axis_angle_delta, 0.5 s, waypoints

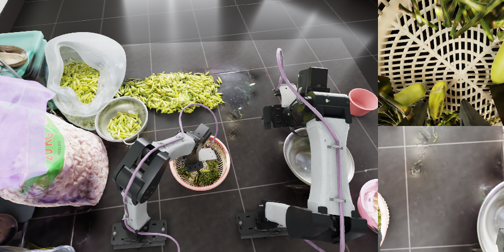R 274 -271 310, 46 0 -89, 1 -100 0, 90. L 244 12 20, 0 -5 -100, -97 -24 1, 26. Camera -81 35 892, 52 -2 -86, -7 -100 -2

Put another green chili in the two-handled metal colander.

right position: 0.0 0.0 0.0
left position: 0.1 -0.1 0.0; rotation: -0.66 -0.76 0.00 0.1; gripper: 2.1
